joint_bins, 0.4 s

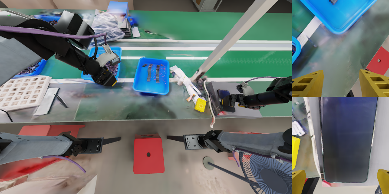R joints -48 88 61 -55 -8 -39, 207 -549 95, 19 -1 -98, -15 -99 -2, 93. L joints -26 94 96 -72 16 22, 301 147 236, 17 -40 -90, -79 -60 12, 45. Camera 52 -2 560, 41 -3 -91, -3 -100 2

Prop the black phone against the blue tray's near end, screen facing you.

130 133 120 142 128 130 255 128 128 128 128 128 128 124
